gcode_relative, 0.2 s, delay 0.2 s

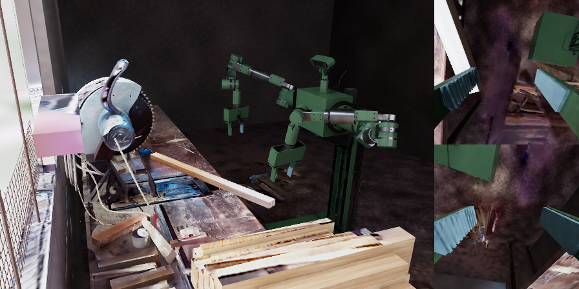R 449 -307 80, 1 0 -100, 96 29 1, 86. L 533 372 99, 4 -24 -97, -99 -17 0, 86. Base. Head 0 28. Camera 1322 1670 787, -33 -88 -34, -93 36 0

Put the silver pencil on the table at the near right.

M100 (base) 9.8 0.3 0.0
